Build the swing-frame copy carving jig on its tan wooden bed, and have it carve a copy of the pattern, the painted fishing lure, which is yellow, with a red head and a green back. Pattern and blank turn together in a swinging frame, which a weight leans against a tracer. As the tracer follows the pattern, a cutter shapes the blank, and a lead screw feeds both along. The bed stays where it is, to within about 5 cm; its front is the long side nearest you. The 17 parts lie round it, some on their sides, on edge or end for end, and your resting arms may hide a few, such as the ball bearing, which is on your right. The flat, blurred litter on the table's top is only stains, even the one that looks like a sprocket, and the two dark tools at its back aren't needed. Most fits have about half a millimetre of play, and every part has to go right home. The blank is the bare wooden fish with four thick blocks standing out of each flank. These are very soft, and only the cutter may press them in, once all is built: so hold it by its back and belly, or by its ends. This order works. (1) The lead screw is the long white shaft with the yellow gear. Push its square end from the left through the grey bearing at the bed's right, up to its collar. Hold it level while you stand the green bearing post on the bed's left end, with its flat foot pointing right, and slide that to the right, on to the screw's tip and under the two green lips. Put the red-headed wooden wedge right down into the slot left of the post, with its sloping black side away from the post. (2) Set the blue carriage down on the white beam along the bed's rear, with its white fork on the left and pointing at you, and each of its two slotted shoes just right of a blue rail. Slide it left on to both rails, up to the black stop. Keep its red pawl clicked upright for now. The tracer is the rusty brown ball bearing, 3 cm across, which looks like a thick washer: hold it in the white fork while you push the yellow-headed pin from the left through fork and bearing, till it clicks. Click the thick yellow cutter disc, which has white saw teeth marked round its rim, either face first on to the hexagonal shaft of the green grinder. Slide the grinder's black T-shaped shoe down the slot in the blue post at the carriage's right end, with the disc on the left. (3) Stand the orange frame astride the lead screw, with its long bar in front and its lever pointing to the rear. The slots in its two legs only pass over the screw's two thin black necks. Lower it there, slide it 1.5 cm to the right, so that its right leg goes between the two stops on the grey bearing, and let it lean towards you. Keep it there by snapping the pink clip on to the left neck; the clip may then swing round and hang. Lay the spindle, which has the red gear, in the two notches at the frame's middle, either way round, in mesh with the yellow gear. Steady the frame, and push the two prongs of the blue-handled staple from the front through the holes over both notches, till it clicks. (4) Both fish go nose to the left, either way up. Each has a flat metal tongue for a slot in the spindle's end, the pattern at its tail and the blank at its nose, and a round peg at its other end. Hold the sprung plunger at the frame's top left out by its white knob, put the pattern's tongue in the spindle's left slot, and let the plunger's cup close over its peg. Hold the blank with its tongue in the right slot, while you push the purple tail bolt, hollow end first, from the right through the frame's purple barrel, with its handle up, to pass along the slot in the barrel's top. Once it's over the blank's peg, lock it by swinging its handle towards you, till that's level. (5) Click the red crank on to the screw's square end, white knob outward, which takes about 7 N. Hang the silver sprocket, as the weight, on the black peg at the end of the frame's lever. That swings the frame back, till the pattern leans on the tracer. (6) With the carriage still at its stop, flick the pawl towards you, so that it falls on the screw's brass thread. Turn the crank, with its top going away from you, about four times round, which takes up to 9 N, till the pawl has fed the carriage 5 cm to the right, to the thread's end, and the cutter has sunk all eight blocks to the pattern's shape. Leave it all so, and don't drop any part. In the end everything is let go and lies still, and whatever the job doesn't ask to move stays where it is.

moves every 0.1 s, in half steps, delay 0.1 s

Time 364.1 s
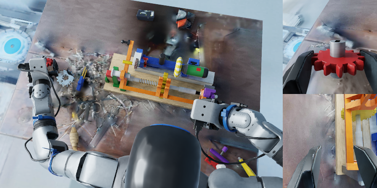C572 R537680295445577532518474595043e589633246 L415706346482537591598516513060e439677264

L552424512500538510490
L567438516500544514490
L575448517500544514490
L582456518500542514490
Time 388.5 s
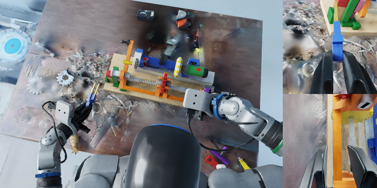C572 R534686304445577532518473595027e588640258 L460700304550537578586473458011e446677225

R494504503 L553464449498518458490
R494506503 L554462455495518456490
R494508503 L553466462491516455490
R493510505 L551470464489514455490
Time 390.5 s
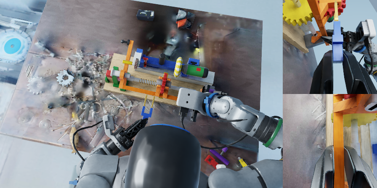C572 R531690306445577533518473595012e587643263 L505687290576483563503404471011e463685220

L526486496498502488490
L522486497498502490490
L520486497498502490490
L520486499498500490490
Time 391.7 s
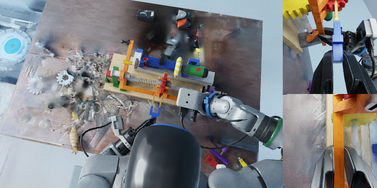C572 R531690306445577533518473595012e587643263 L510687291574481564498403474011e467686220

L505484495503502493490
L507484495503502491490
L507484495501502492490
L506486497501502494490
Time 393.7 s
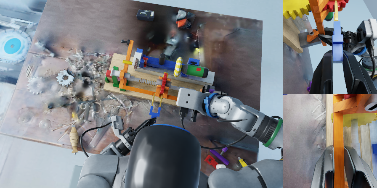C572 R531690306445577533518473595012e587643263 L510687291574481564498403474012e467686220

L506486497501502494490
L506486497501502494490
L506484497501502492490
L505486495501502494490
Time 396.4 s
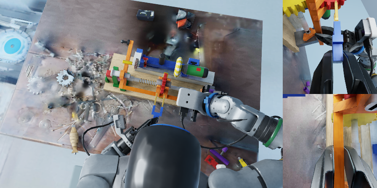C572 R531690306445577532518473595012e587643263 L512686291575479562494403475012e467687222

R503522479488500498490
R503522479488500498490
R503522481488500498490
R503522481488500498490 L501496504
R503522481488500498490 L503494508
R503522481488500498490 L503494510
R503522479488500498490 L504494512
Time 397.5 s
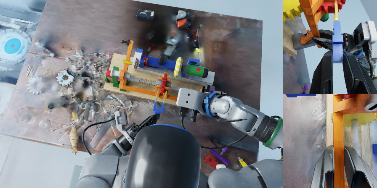C572 R531690306445577532518473595012e587643263 L513684293575478562493404474012e467689224

R503522479488500498490
R503522479488500498490
R503522481488500498490
R503522481488500498490
R503522481488500498490
R503522479488500498490
R503522479488500498490 L498500502
R503522481488500498490 L499500504
R503522481488500498490 L497500507
R503522481488500498490 L497502507
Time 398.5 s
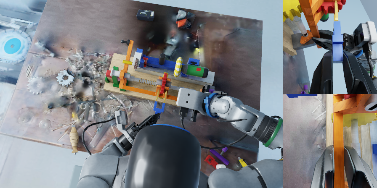C572 R531690306445577532518473595012e587643263 L513684294575478562493404474012e467689224

R503522481488500498490 L499502506
R503522479488500498490 L499502506
R503522479488500498490 L499500506
R503522481488500498490 L499500506
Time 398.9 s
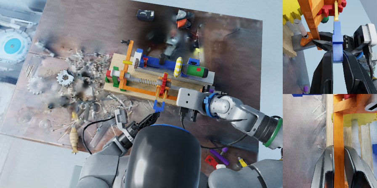C572 R531690306445577532518473595012e587643263 L513684295575478562493404475012e467690225

R503522481488500498490 L499500508
R503522481488500498490 L502500510
R503522479488500498490 L502500512
R503522479488500498490 L502500512
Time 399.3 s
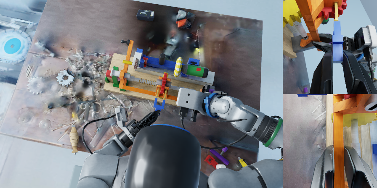C572 R531690306445577532518473595012e587643263 L513684296575478562493404475012e467691226

R503522481488500498490 L502498512
R503522481488500498490 L502498512
R503522481488500498490 L502498512
R503522479488500498490 L502498512
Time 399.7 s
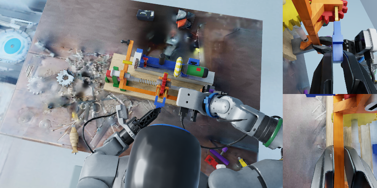C572 R531690306445577532518473595012e587643263 L514683298575478562493404475012e467692228

R503522479488500498490 L500498512
R503522481488500498490 L502498512
R503522481488500498490 L502498512
R503522481488500498490 L502498512
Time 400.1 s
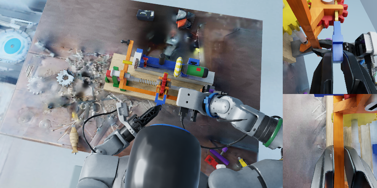C572 R531690306445577532518473595012e587643263 L514683300575478562493404475012e468693230

R503522479488500498490 L502498512
R503522479488500498490 L502498514
R503522481488500498490 L502498512
R503522481488500498490 L500498512
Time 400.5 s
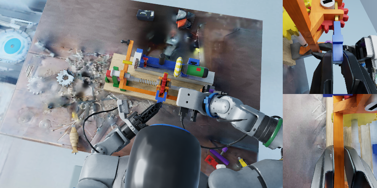C572 R531690306445577532518473595012e587643263 L514682301575478562493404475012e468694232

R503522481488500498490 L498498512502498500490
R503522479488500498490 L498496512
R503522479488500498490 L498496510
R503522481488500498490 L495496509
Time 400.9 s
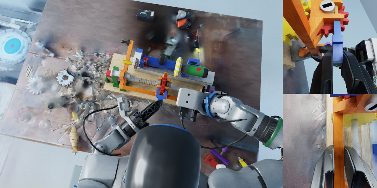C572 R531690306445577532518473595012e587643263 L515682303575478562493404474012e468695234

R503522481488500498490 L495498507
R503522481488500498490 L495498505
R503522479488500498490 L497498505
R503522479488500498490 L497498505
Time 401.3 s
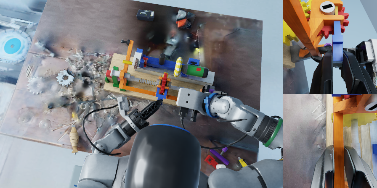C572 R531690306445577532518473595012e587643263 L515682303576478562493404475012e468695234

R503522481488500498490 L497498505
R503522481488500498490 L497498505
R503522481488500498490 L497498505
R503522479488500498490 L497498505
R503522479488500498490 L497498505
R503522481488500498490 L497498505
R503522481488500498490 L497498505
R503522481488500498490 L497498505
R503522479488500498490 L497498505
R503522479488500498490 L497498505
R502510490494500499490 L500498500502498500514
R500498498500500500490 L502500498500500500512
R500500498500500500514 L503500495500502500510
R501502496498500500512 L510504488498506502500
R501502496498500500509 L509502491
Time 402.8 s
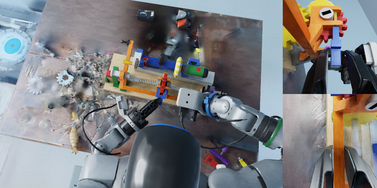C572 R531691306446578532519474595018e587643263 L514681304574477563493404473022e468695234

R497498496 L509502491
R497498496 L507502491
R497498496 L507502491
R497498496 L484508474
R497498496 L459516460
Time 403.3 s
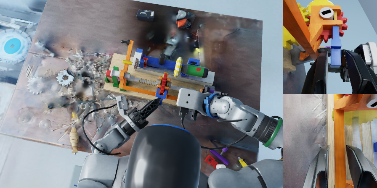C572 R531691306446578532519474595022e587643262 L513681304574477563493404473023e467694234

R509484491 L443514458511504508500
R518470485 L443506468522506515500
R523454476504488501500 L451504481530506524500
R519444469509478503500 L456506493531506530500
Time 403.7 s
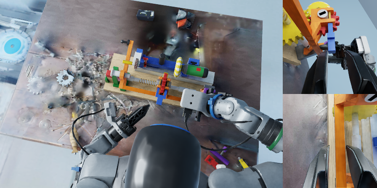C572 R534689304447579531519475595022e588641259 L504682299576475560497406465023e460691230

R506458471512464502500 L462504500531504532500
R492474473516456502500 L462504502531504534500
R482490476517452504500 L464502503531502534500
R489496479519456503500 L466502505532502536500
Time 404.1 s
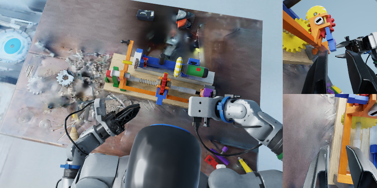C572 R535683299439576525500469595022e589638253 L498682299582477553511416446023e454688232

R487502480521458503500 L471500508532502536533
R489506479522458501500 L471500510530502536533
R489510481522458501500 L473500510530502536521
R489512481525458502500 L473500510530502538500
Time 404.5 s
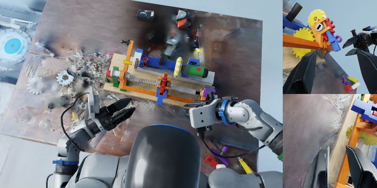C572 R532683296433572518478458588022e590639252 L493680300586483547524433430053e449687235

R493516481527460502500 L473500510530500538500
R497518482528462500500 L474500512530500538500
R504520485530464499500e504526497 L476500512530500538500
R508522487530464497500e504526497 L478498514530500538500
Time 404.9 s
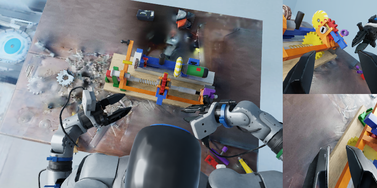C572 R531686293428569512460445573022e590642252 L490679301590491543535453419055e446685238

R521518493536466495500 L478500514532500538500
R530514495539466492500 L478498514532500538500
R549516490534468487500 L478500514532500538500
R563516488532470483500 L476500516532500538500
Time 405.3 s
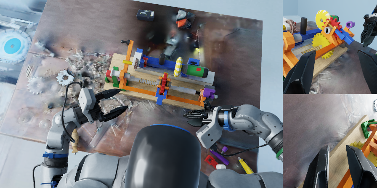C572 R535689291428568512446434552022e591645251 L487677303591501540540478411055e443683240

R576514484527470476500 L476500516532500538500
R582514479520470473500 L474502518530498538500
R558508485511480480500 L478504515520496525500
R558508481505478479500 L478502515520498525500
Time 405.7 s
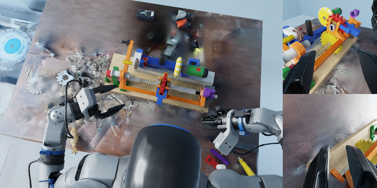C572 R547692289435575511430436531022e591643248 L485677305591511539539503408055e441681243

R565510476502474475500 L478502515525498529500
R578512470499470468522 L474502518532498536500
R578510466495468466522 L475502520534498537500
R570510465491468467513 L473502522534498537500
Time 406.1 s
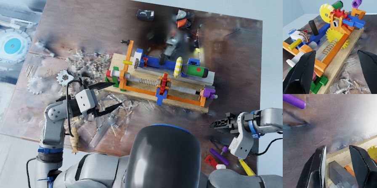C572 R557693285446584502417446518037e591642249 L483676306590518540535524410055e440681244

R563512462487468468500 L473504522532498536500
R557514461485468470500 L471504523532496536500
R552514460483468470500 L471504523534498535500
R548514458483468470500 L469504525534498535500
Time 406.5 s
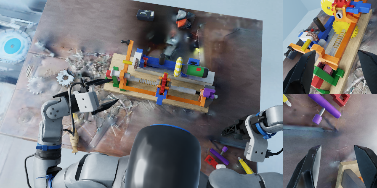C572 R566695279463592488407463503044e590642251 L481676309587526542526548416055e439680246

R548516454481468470500 L469504525534498535500
R544522445475468469500 L470506527534498535500
R544524445475468469500 L470506527536498535500
R538524444473470470500 L468506529536500535500
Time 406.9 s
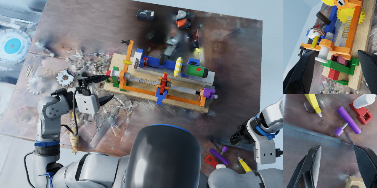C572 R573696274482595475403478485044e589638254 L478677312582533547513569429055e439680249

R537522448475470471500 L468508531534500535500
R529520449475470471500 L467508535531502534500
R527518449476468473500 L467510537531504534500
R515514463483480482500 L474508528519502521500
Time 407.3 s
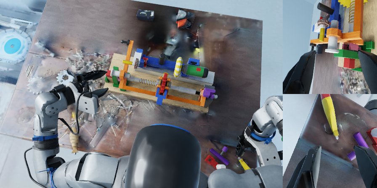C572 R578700267505593463405493469044e588637257 L475678316577537551496584445055e439681252

R513512466483482484500 L480508515508498511500
R512510470486484486500 L487504508
R511512468483482484500 L489498508
R509508476488488490500e490488516 L489498508
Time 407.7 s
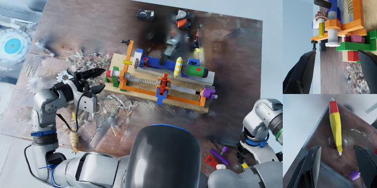C572 R580702262519588457410499457044e587637260 L473679318576539552489586451055e439680255

R507506479491490491500e489486518 L489498508
R513506478490492489500 L489498508
R512508472488492490500 L489498508
R511506478490492489500 L489498508
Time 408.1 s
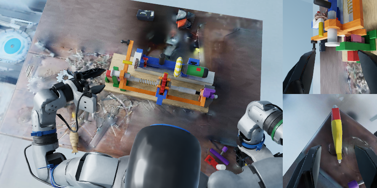C572 R581703260526585455413501451044e586636263 L473679318576539552489586451055e439680255

R507506479491492491500 L491498505
R507506481491492491500 L493496505
R505504483491492493500 L493496505
R506500485493496495500 L493496505
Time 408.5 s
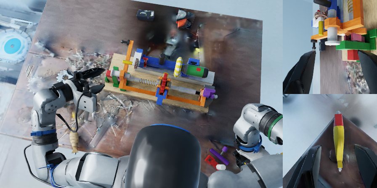C572 R582704258533582454416504446044e585637265 L473679319576539552489586451055e439680255

R504500487e495492507 L493496505
R502500490e495492505 L493496505
R505500491 L493496505
R506500489 L493496505
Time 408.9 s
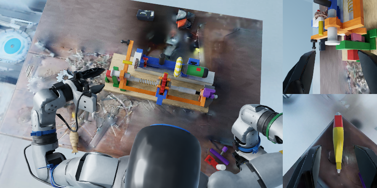C572 R582704258534582454416504445044e584636266 L473679319576539552489586451055e439680255

R505500491 L493496505
R505500493 L494496503
R505498493 L496498503
R505498493
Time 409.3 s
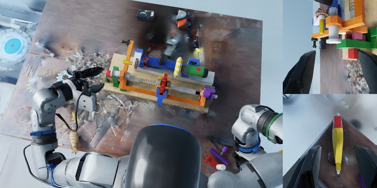C572 R582704258534582454416504445044e584636266 L472679319575539553490586450055e439680255

R505498493
R507500493
R507500493
R510510484498500500500 L511506508
R513520478496500503500 L521510517502500500500
R513524478499498504500 L529514520
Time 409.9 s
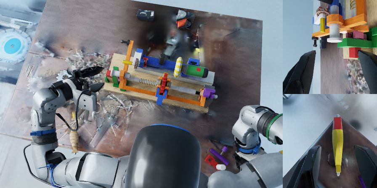C572 R582705256534582453416503446044e584636265 L473679320574539554490587451055e439680256

R512522486 L527516516
R510516488 L522514513
R508514489 L520512509
R506510489 L517510507
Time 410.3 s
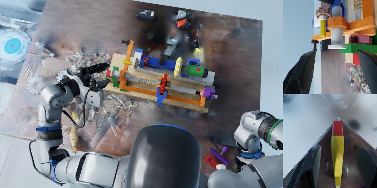C572 R584709254532582454417502445044e586639264 L476681323574539555490587451055e441682258

R506508489 L515508506
R506506489 L515506506500500500500
R506506489e497496505 L513506506
R506506489e497496505 L510504502
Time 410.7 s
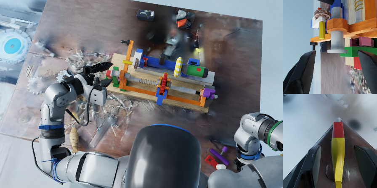C572 R584710254532583454417502445044e586640263 L478682325574539555490587451055e442682259

R510506484 L508502501
R507506483496500499463 L506502499500502500460
R506502487496500499463 L506502499500502500460
R504500489496500499476 L504500499502502500467
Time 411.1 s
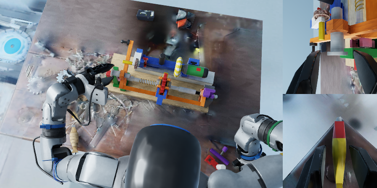C572 R584711253532583455417502444024e586639264 L479682325574539555490587451033e442682260

R506500487496500499491 L504500499502502500486
R506500489496500499491 L504500497500502500487
R506498489495500497491 L504500497500502500487
R506498489 L504500499
